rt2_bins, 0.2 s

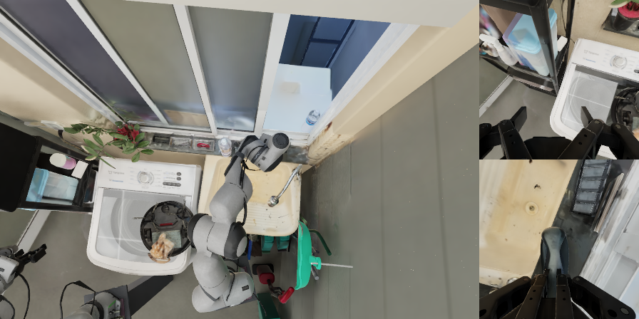R 564 -718 156, 11 -5 -99, 99 5 11, 13. L 350 384 385, 46 0 -89, -1 -100 -1, 88. Camera 261 -467 1496, 22 -5 -97, -23 -97 0

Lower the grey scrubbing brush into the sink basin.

0 119 134 149 129 129 126 254 128 128 128 128 128 128 0
